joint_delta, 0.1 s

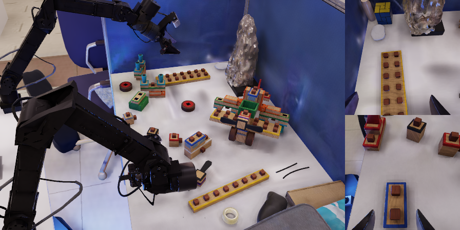R joints -12 110 64 -42 -52 -90, 347 -232 54, 15 78 -61, 98 -19 0, 45. L joints -6 127 116 -24 0 6, 621 212 169, 77 -14 -62, -22 -97 -5, 79. Camera 161 -819 740, 31 71 -63, 92 -40 0

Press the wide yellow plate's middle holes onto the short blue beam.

R500500500500500500501 L505535524493495482501
